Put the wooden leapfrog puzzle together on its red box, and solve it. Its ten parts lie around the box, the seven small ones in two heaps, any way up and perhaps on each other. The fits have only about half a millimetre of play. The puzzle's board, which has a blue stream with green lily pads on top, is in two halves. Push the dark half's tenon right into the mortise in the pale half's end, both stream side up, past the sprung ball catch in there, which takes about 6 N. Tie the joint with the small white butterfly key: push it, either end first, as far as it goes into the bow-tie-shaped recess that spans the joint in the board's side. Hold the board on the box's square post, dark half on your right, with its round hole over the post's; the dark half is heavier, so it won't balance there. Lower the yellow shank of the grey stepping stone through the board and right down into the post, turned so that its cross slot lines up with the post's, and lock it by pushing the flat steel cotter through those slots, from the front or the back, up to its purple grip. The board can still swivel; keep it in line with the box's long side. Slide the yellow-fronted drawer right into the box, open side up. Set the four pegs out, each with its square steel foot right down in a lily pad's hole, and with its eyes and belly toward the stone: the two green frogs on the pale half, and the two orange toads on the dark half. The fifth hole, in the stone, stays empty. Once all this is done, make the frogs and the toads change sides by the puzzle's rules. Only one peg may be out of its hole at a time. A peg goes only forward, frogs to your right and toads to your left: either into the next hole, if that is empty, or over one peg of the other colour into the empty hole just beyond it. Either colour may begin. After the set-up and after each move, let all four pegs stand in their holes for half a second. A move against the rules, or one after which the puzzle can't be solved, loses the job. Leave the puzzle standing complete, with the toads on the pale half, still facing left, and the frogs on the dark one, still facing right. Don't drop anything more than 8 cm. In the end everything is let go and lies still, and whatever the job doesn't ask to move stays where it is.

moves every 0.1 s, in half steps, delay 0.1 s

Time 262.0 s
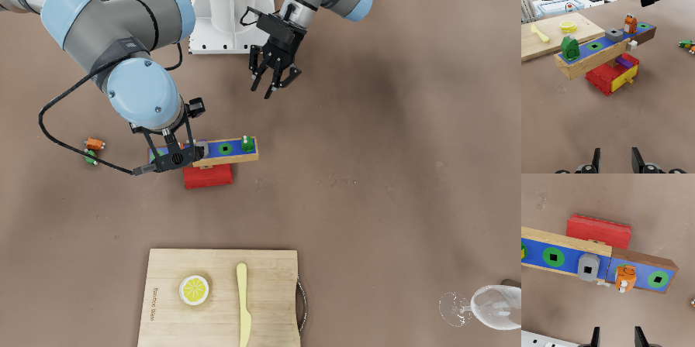C567 R457658345490591540407506464041 L506681378461573444417500556038

R447484520488494495500
R469490513494496498500
R484494505
R494496504
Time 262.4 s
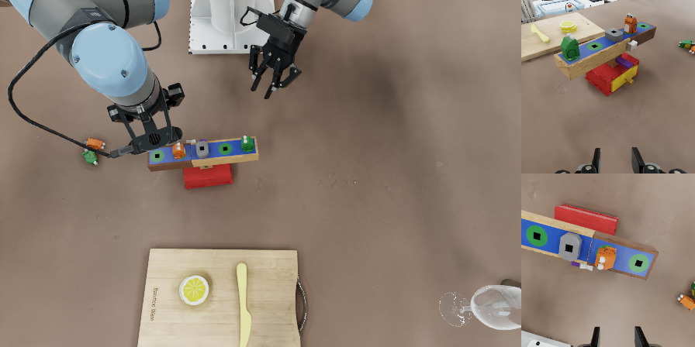C567 R451657347491593536408506462041 L506681378461573444417500556038

R498496502
hold
hold
hold
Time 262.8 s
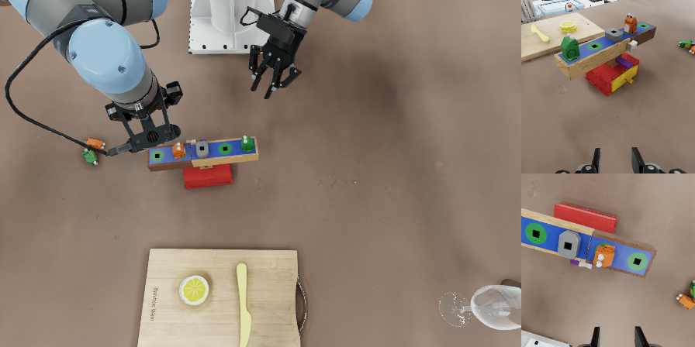C567 R451656347491593536408506461041 L506681378461573444417500556038

R494506496498500500500
R476526489494498498500
R451554480488494495500
R421584469482490493500
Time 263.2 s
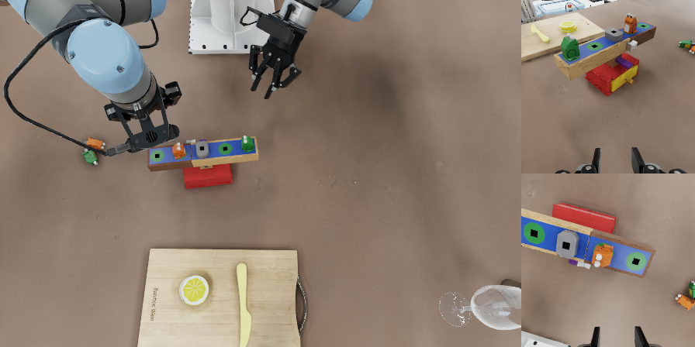C567 R450657347491593535408505461041 L506681378461573444417500556038

R390610461474486491500
R364626460468484489500
R344632461465484486500
R333626469463484484500
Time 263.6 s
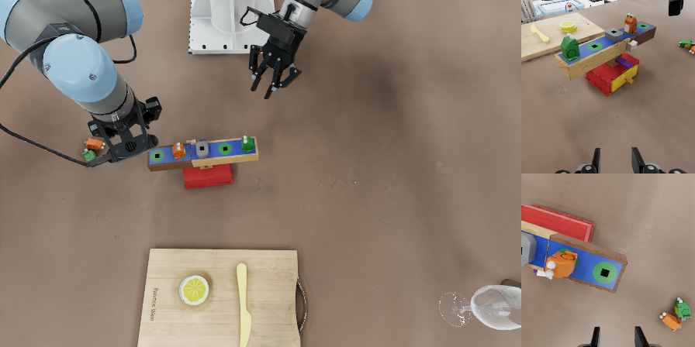C567 R438669342492597525410504456041 L506681378461573444417500556038

R331614477463484482500
R336594487463484482500
R352574495467486483500
R374552500471490485500
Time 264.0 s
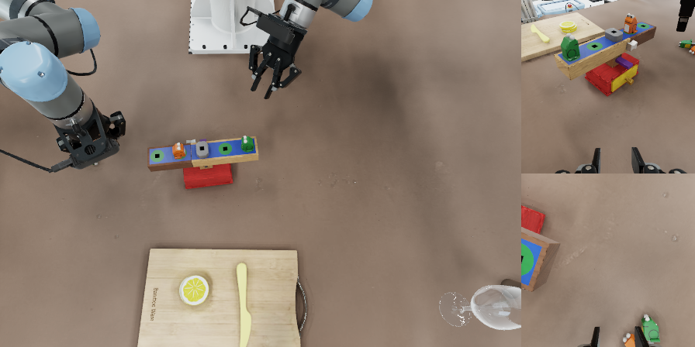C567 R417683339498600509414503449041 L506681378461573444417500556038

R408534504478492489500
R440520503486496493500
R468512505492498496500
R484506503
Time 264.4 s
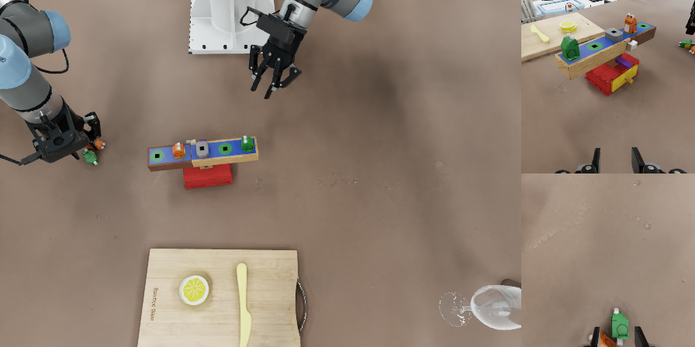C567 R404688339503600499416502446041 L506681378461573444417500556038

R494504502
hold
hold
hold
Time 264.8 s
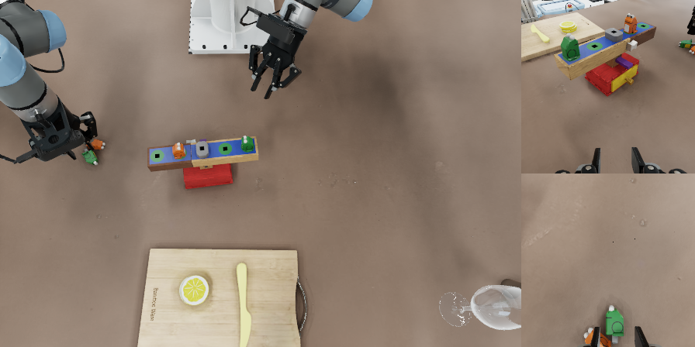C567 R403689339503600498416502446041 L506681378461573444417500556038

hold
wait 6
R500508502
R500516502502500502500
R500524502
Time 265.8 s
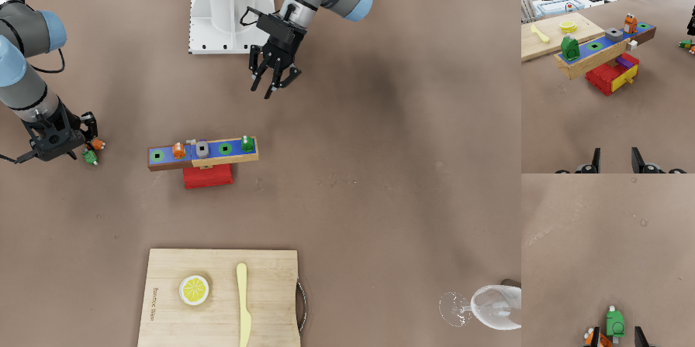C567 R403689339503600498416502446041 L506681378461573444417500556038

R500522502
R500522502502500502500
R500520502
R500520500
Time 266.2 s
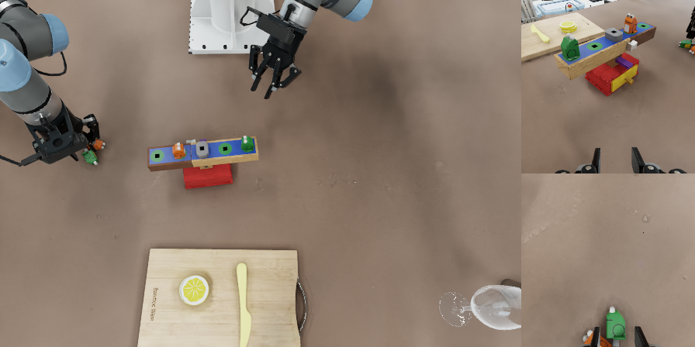C567 R403692339502600499416502446041 L506681378461573444417500556038

R500520500502500502500
R500518500
R502516500
R502516500
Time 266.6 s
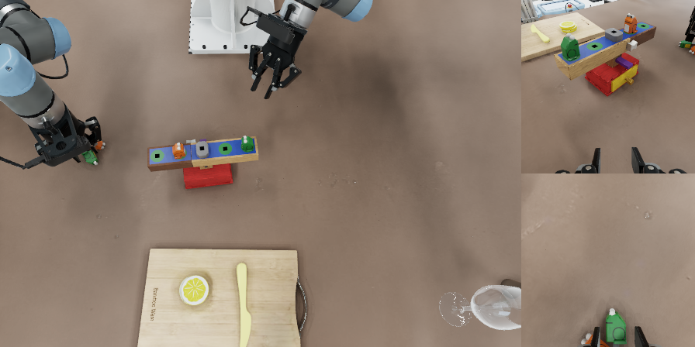C567 R403694339502600500416501446041 L506681378461573444417500556038

R502516500
R500512500
R500510500
R500510500
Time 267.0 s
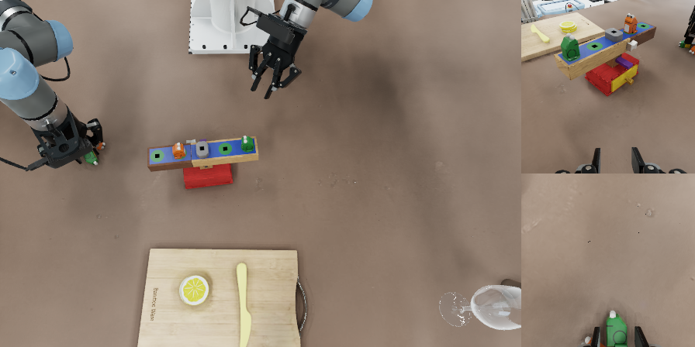C567 R403696340501600500416501446041 L506681378461573444417500556038

R500510500
R502510500
R502510500
R502508500
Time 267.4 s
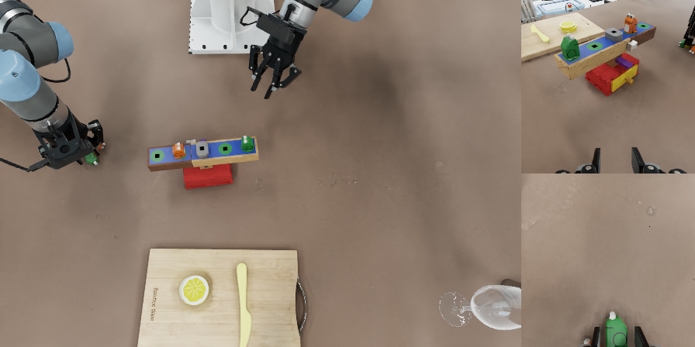C567 R403697340501600500416501446041 L506681378461573444417500556038

R502508498
R500508498
R500508498
R500508500
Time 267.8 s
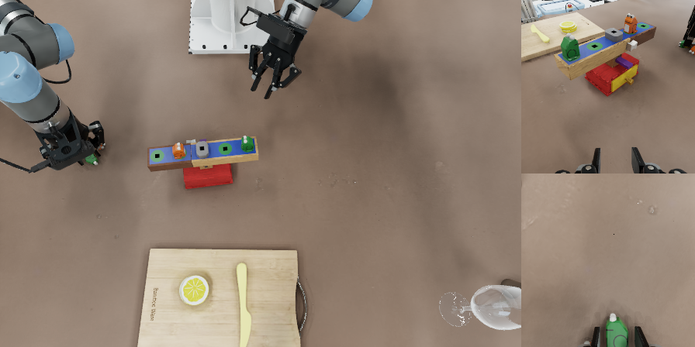C567 R403699339501600500416501446041 L506681378461573444417500556038

R500508500
R502508500
R502508500
R502508500
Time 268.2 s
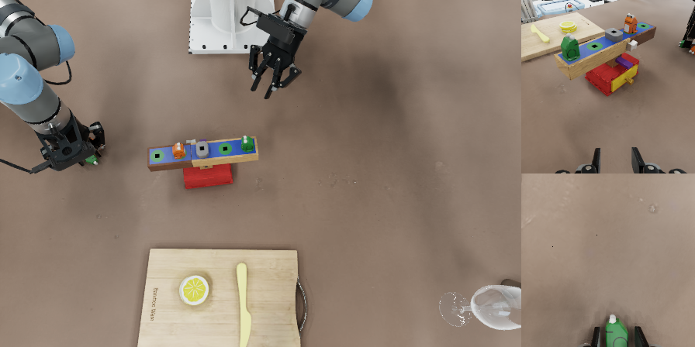C567 R403699340501600500416501446041 L506681378461573444417500556038

R502506500
R500504500
hold
hold
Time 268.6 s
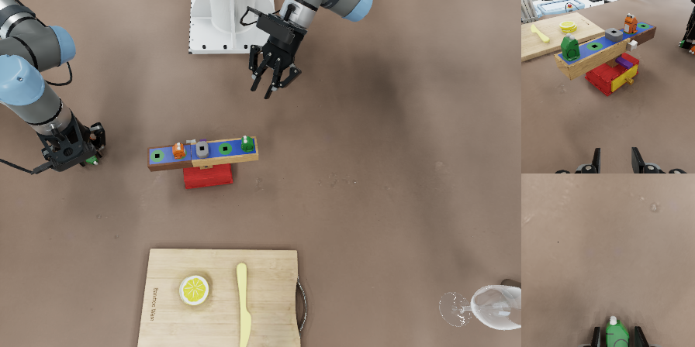C567 R403700340501600500416501446041 L506681378461573444417500556038

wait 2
R500500500500500500460
R500500500500500500460
R500500500500500500460
hold
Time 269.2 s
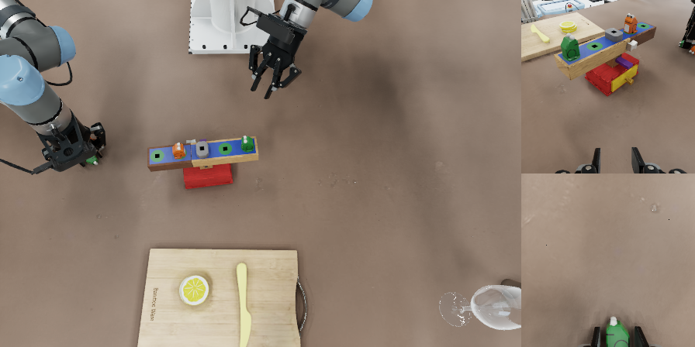C567 R403700340502600500416501446031 L506681378461573444417500556038

R500500500500500500469
R500500500500500500477
R500500500500500500477
R500500500500500500477
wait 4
R500470500
R500440500
R500440500
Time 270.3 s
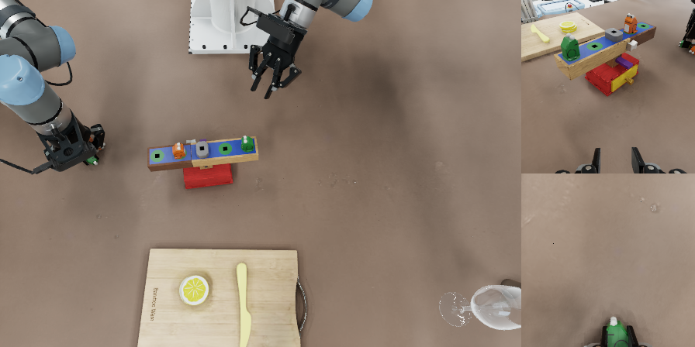C567 R403699340501600500416501446024 L506681378461573444417500556038

R500450498
R500470498
R500484498
R500492498
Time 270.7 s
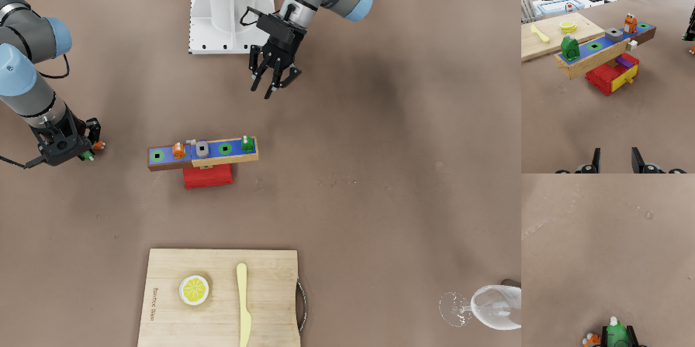C567 R403693340501600500416501446024 L506681378461573444417500556038

hold
hold
R500506500
R500506500
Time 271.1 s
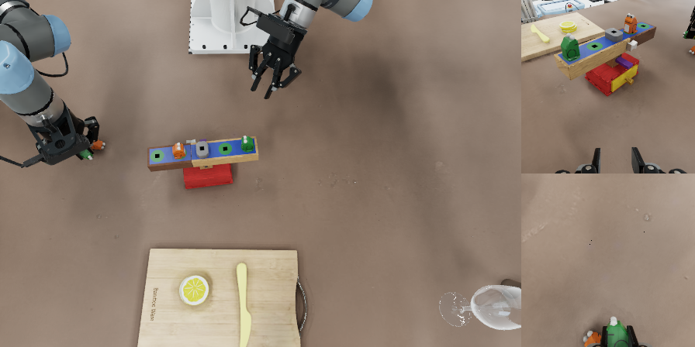C567 R403692339502600500416501446024 L506681378461573444417500556038

R500506500
R500504500
hold
hold
hold
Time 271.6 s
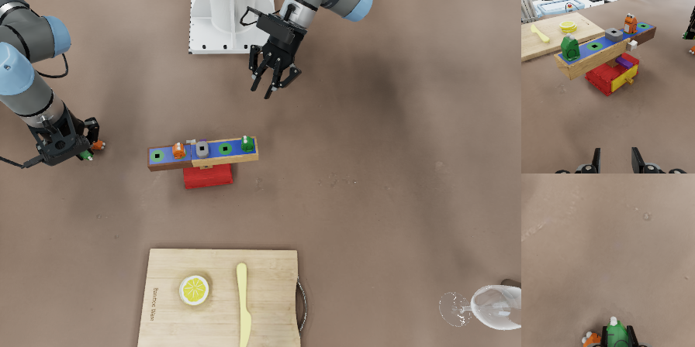C567 R403693339502600500416501446024 L506681378461573444417500556038

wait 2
R502506462
R503514388496502500490
R503514348494504500490
R502510364494504500490
R500506402
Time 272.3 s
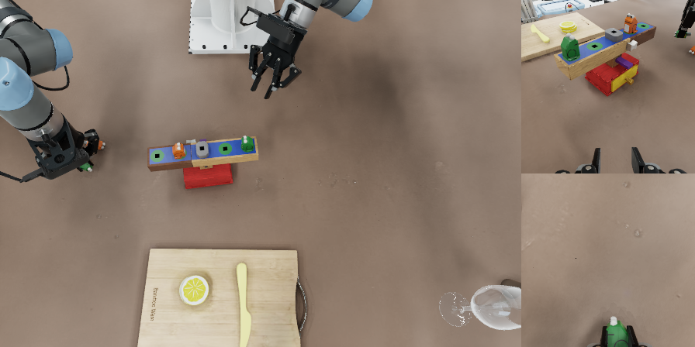C567 R404694330501600499416501446024 L506681378461573444417500556038

R498502444
R497500472
R499498486
R498498492
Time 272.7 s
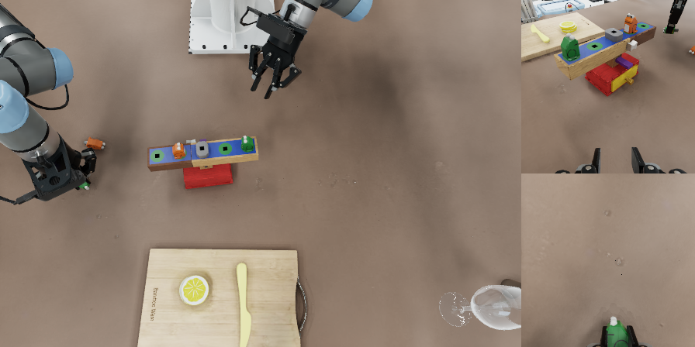C567 R404695321501600497415500447024 L506681378461573444417500556038

R498498496
hold
hold
hold
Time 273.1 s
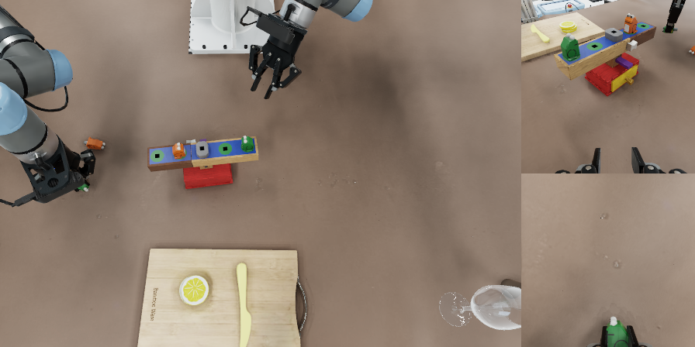C567 R404695320502600497415500447024 L506681378461573444417500556038

hold
R500504502
R500508502
R500512502
R500514502
R500516502
R500514502
R502512502
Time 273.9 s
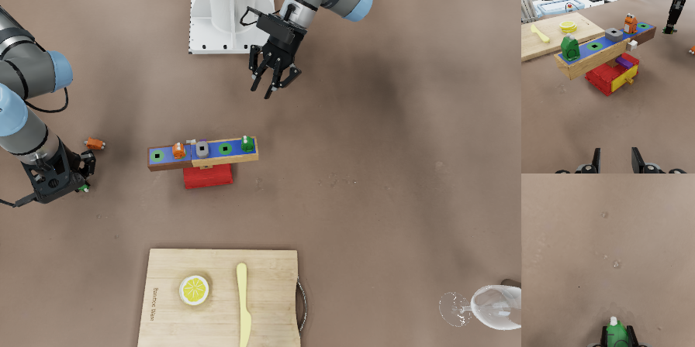C567 R403696320502600497415500447024 L506681378461573444417500556038

R502512502
R502510502
R502510502
R502510500
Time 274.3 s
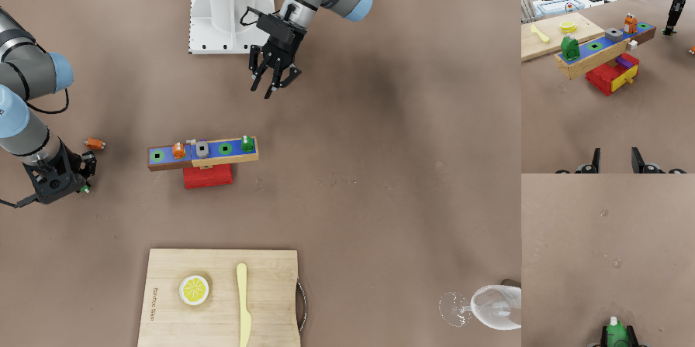C567 R403697320502600497415500447024 L506681378461573444417500556038

R502510500
R502510500
R502510500
R502510502
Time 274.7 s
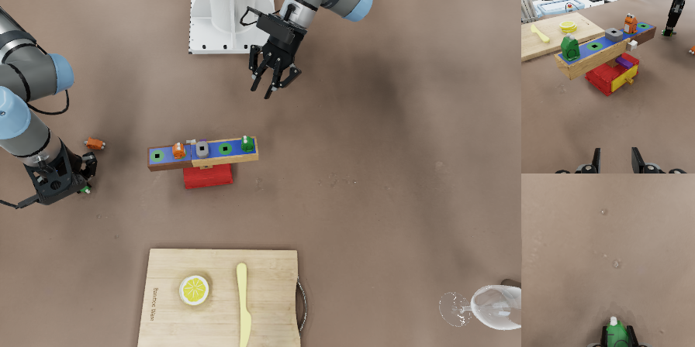C567 R403698320502600497415500447024 L506681378461573444417500556038

R504510502
R504510502
R502510502
R502508500
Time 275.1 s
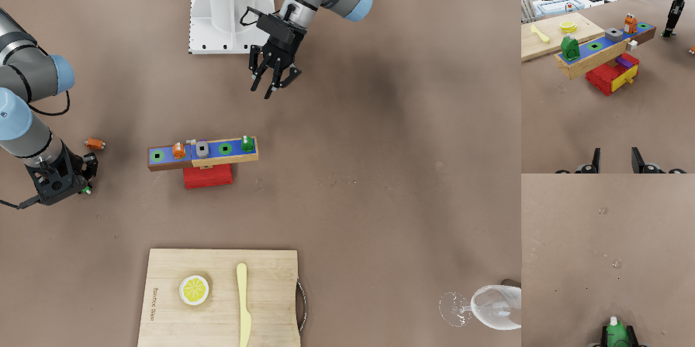C567 R403699320502600497415500447024 L506681378461573444417500556038

R502506500
R502504500
hold
hold
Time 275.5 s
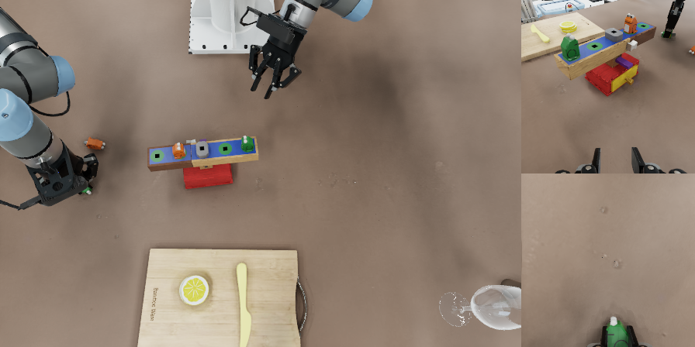C567 R403700320502600497415500447024 L506681378461573444417500556038

hold
R502500502500500500518
R502500502500500500518
R500500500500500500518
R500500500500500500518
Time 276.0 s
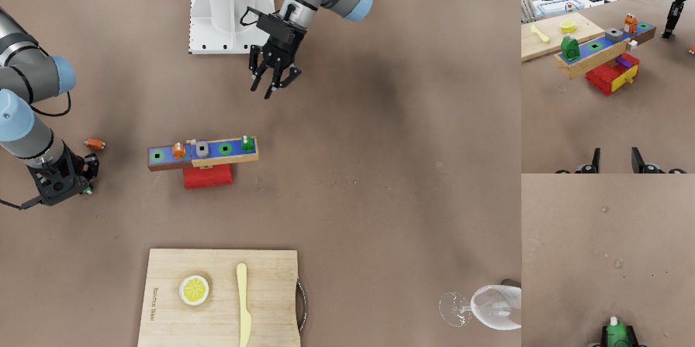C567 R404700320502600497415500447024 L506681378461573444417500556038

R500498500500500500516
hold
hold
hold
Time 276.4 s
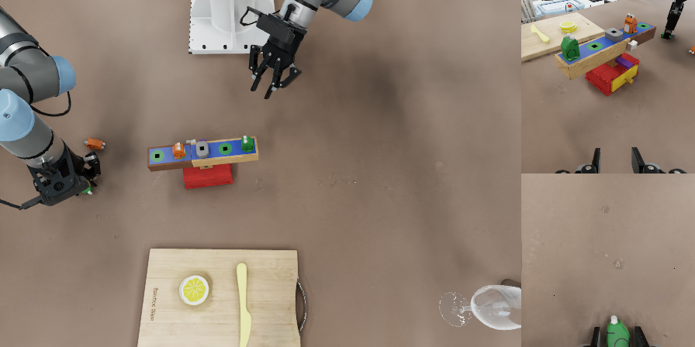C567 R404700320502600497415500447041 L506681378461573444417500556038

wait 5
R498486500
R498472500
R498468500
R498468500
R498470500
R500474500
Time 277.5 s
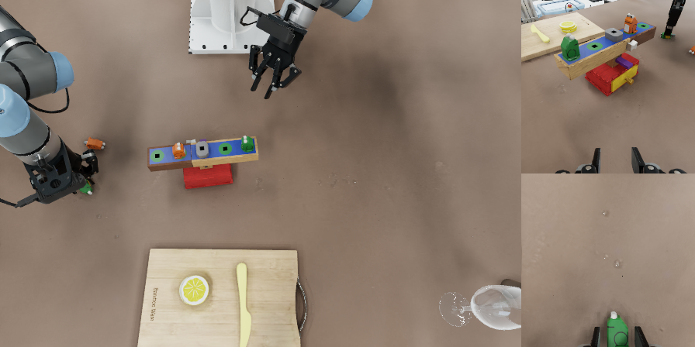C567 R404696320502600497415500447041 L506681378461573444417500556038

R500466500
R500458502
R500466502
R498474500
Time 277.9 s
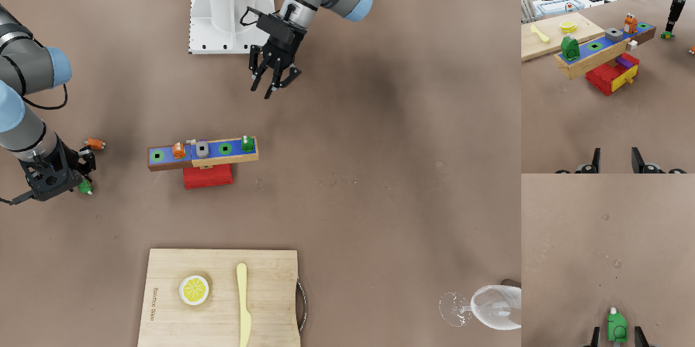C567 R404692320502600497415500447041 L506681378461573444417500556038

R498486500
R498492500
hold
hold
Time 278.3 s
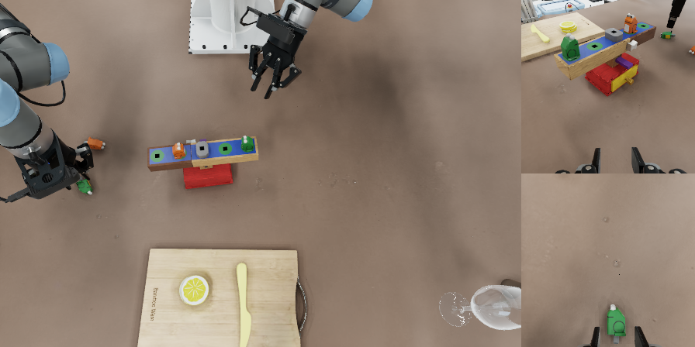C567 R403690320502600497415500447041 L506681378461573444417500556038

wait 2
R502502504500496500500
R501502518500484500500
R502504536500468500500
R505504560502448502500
